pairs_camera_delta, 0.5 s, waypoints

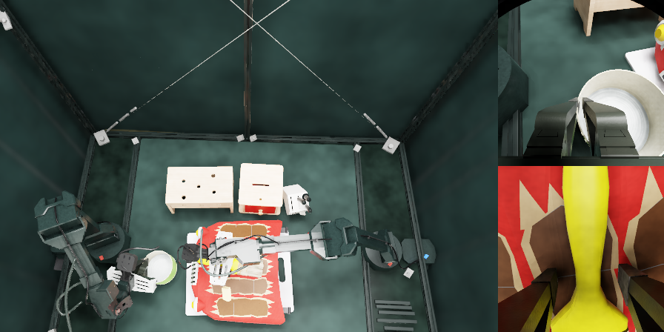R -77 301 1186, -2 41 91, 13 -90 41, 38. L -334 307 1232, 22 -43 87, 97 21 -14, 4. Camera 1311, 1 -41 -91

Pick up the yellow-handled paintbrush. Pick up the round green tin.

R: position x=+0 y=-2 z=-4 rotation rx=+0.0 ry=-0.4 rz=-0.1 grip=+1 | L: position x=-2 y=+3 z=+12 rotation rx=+0.4 ry=-0.1 rz=+0.4 grip=-4
